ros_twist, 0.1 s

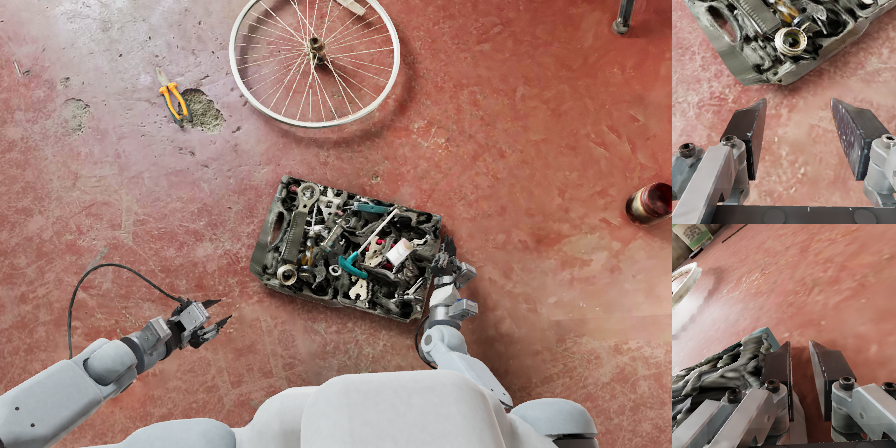R 421 -259 35, 93 -19 -33, -33 -82 -47, 14. L 247 290 213, 39 -54 -74, -81 -58 -1, 42. Camera 120 47 1452, 24 -1 -97, -5 -100 0

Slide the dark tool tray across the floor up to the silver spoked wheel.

right_twist: {linear: {x: 0.022, y: 0.100, z: -0.018}, angular: {x: 0.07, y: 0.00, z: 0.19}}
right_gripper: {position: 0.015}
left_twist: {linear: {x: 0.000, y: 0.000, z: 0.000}, angular: {x: 0.00, y: 0.00, z: 0.00}}
left_gripper: {position: 0.042}
